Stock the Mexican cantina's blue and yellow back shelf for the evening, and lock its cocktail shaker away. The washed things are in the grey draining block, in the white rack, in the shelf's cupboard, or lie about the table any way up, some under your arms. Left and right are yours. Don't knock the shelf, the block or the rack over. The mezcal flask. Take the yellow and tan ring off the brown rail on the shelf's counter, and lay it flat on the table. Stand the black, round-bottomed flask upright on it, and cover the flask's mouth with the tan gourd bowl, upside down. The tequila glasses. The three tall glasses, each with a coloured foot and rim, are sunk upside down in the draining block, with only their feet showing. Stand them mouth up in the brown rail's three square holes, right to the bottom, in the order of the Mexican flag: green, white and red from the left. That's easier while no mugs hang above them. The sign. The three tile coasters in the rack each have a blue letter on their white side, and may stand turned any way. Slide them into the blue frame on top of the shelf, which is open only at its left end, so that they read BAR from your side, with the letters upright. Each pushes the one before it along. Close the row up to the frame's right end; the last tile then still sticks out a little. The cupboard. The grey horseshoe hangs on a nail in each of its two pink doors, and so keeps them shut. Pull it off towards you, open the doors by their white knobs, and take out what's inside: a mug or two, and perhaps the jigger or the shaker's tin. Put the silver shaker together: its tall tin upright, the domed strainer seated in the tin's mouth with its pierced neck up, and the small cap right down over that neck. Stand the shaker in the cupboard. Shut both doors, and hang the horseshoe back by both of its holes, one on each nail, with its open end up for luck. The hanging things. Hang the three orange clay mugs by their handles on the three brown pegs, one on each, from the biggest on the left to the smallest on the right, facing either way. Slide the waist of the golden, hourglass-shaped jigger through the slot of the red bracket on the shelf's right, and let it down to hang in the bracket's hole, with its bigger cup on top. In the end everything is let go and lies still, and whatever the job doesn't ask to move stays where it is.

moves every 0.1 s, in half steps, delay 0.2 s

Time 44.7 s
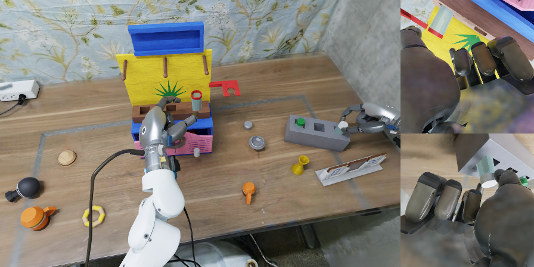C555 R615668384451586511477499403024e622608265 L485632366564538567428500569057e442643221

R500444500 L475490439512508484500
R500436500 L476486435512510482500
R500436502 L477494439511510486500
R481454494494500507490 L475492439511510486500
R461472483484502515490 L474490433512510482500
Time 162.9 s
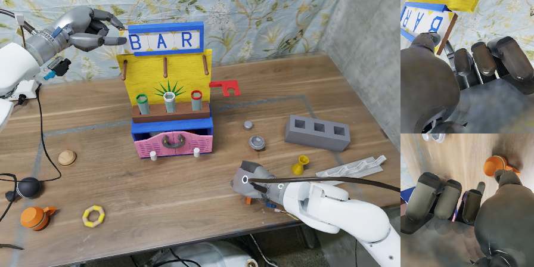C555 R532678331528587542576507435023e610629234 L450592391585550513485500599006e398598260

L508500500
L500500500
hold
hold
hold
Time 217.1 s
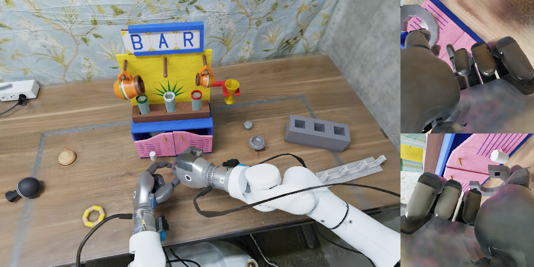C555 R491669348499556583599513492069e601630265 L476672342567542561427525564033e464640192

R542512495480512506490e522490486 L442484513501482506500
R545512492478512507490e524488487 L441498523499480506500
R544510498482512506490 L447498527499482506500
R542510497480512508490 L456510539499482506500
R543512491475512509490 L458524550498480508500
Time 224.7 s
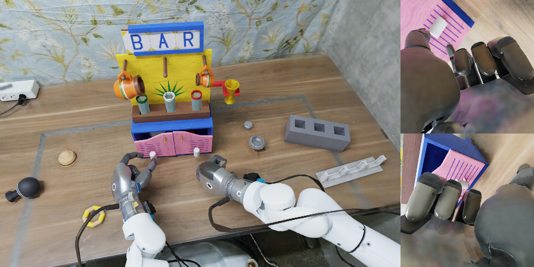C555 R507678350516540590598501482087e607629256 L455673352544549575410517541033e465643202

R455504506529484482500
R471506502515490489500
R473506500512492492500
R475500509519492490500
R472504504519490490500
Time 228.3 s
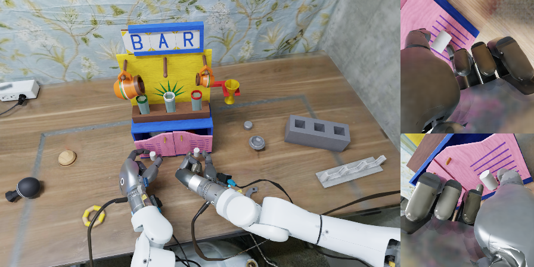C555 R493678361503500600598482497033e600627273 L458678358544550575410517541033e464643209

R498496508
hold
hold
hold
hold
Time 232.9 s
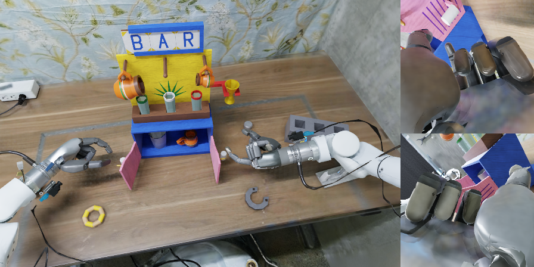C555 R529656367433478571573495568067e611601289 L426661347592539503489519598027e409627233

R504454482485528519500 L493448468499498487500
R476472464478526515500 L494446466499498485500
R465480457476524515500 L495446468499498485500
R458484451474524515500 L494448466499498487500
R458486449473524512500 L493448468499496487500
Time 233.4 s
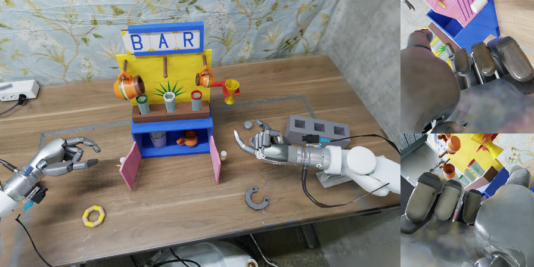C555 R530647365455479587587512548067e621594280 L424648340596528505489521597027e407627221

R452482440475524513500 L493448468499496487500
R448476433478524515500 L493446468499498485500
R448478424484520515500 L494454472501498488500e487484458
R452480423491514512500 L495462476500498492500e488484462
R455482426493512511500 L497470477497498493500
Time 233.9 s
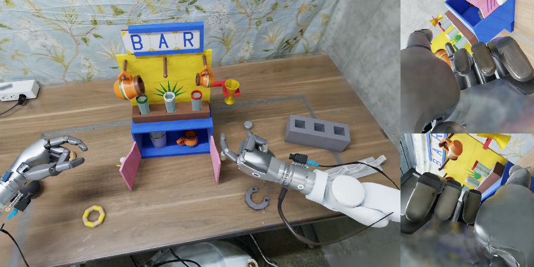C555 R519642352480492598593530521067e627589273 L422633332599515508489522597027e405625210

R472488453496508507500 L499480485
R466492453499508506500 L497478485499498494500
R461494448501514506500 L498470483500498492500
R448492431500514510500 L494466480500498492500
R445516461497520505500 L495462478498498489500
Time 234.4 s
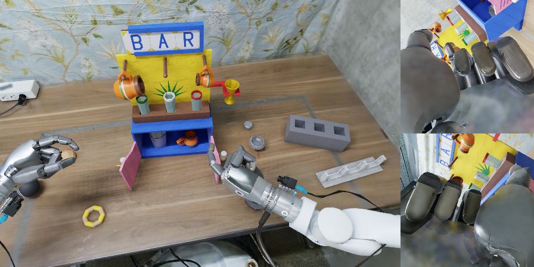C555 R511639339492491599593536510067e624596273 L421626328599508509489523597027e404623203

R444542493494526501500 L493458476498496489500
R450538503496520499500e447586506 L497466479500498492500
R463538520498518498500e451572501 L496470481499498494500
R475546539497520495500 L496470481498498491500
R473552547495520495500 L496466481500498492500
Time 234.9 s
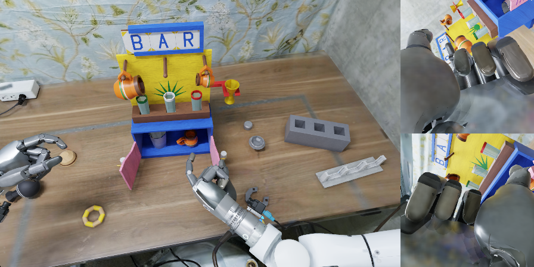C555 R501646338509494599593536494067e614611275 L420617324599500511490525596027e404621197

R481532530498514498500 L499478487
R480530532499514496500 L497478487499498494500
R478542540497518495500 L495472485498498491500
R476550550497520493500 L494466480498498491500
R482530533499512496500 L497478487
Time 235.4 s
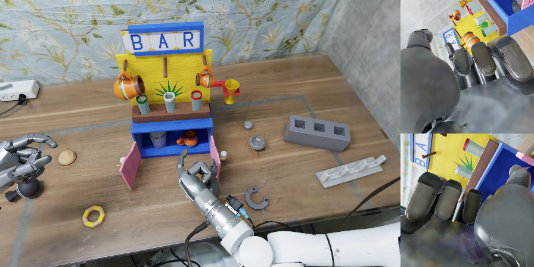C555 R496658347524497597592532478067e602623278 L419610320599493512490526596027e404619192

R482532535499514496500 L497478487499498496500
R478542542497518495500 L498472483500498492500
R475546546495518495500 L496466481500498492500
R486530536497514495500 L497478487499498494500
R489524530499512496500 L498482489499498496500
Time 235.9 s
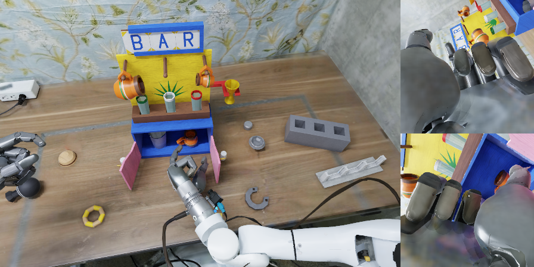C555 R490668356537499593590527465067e587630279 L418602316598487513491527596027e405618187

R487526528498512498500 L498484489499498496500
R488524526498510498500e456518488 L498484491499498496500
R491518522498508498500e464516486 L497488493
R496518518498508498500 L499492494500500498500
R497516514498506498500 L499492494500500498500
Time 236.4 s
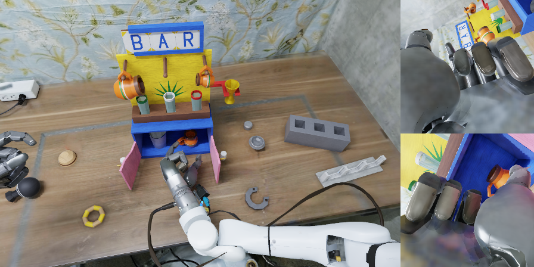C555 R487674362545499589587524457067e576634279 L417598314597483515490527596027e405617184

R495512511500506500500 L501494496
R495510511 L501494496498498498500
R495508511500504500500 L501494496
R497510512498504498500 L501494496
R496504509 L498496498
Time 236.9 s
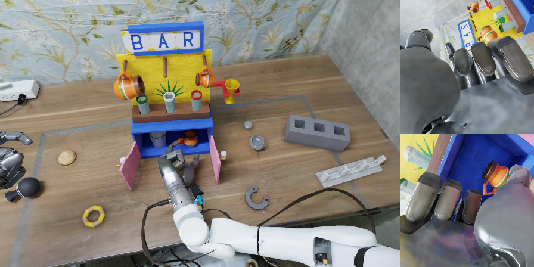C555 R485678365549499587585523453067e570636277 L417596312597481515490527596027e406616183

R501500506
Re498506489
Re498506489
hold
hold
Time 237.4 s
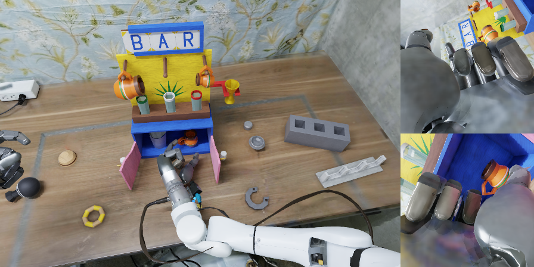C555 R485678366550499587585522452067e568636277 L416595312597481515490527596027e406616183

hold
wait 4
R496500519500504500500
R493500537500506500500
R498500536
R509498533
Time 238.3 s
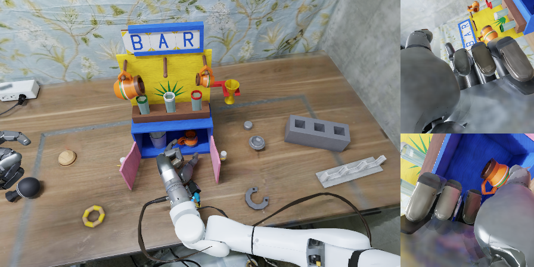C555 R484678368551500586584522451067e567636277 L416596312597481515490528596027e406616183

R512502529500502500500
R514500530
R513500525
R508498518
R511500517
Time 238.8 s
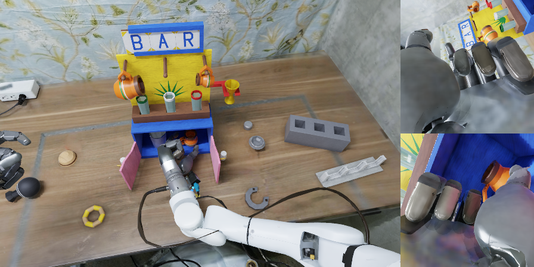C555 R485678375552499586583522450067e564635279 L416596312597481515490528596027e406616183

R512500517
R514500518
R514500518
R509500512
R508500508
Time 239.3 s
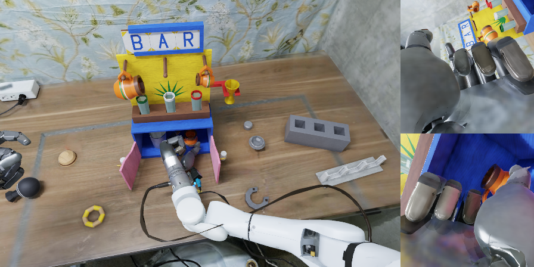C555 R487678378552499586583523450067e565635280 L416596312597481515490528596027e406616183

R505500503
R505500503
R505500503
R505500503
R503500503
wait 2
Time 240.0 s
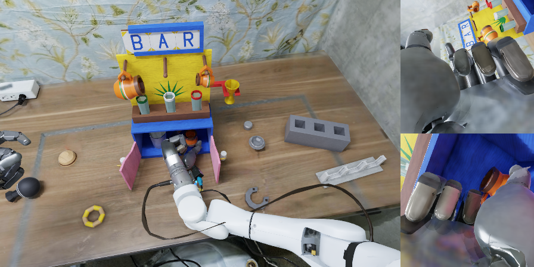C555 R487678378552499585583522449067e565635280 L416596312597481515490528596027e406616183

hold
R502500500500502500460
R502500500500502500460
R500500500500502500460
R500502500500500500462
R500500500500500500462
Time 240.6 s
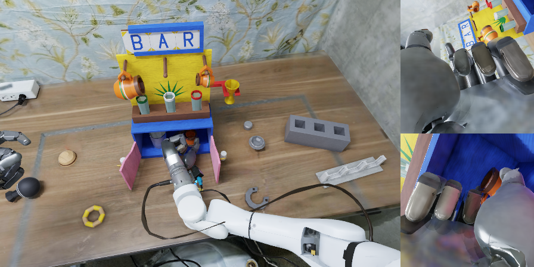C555 R488678379553499585583522449041e565635280 L416596312597481515490528596027e406616183

R500500500500500500462
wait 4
R503492476
R505482450
R502486429
R500496420
R500502438
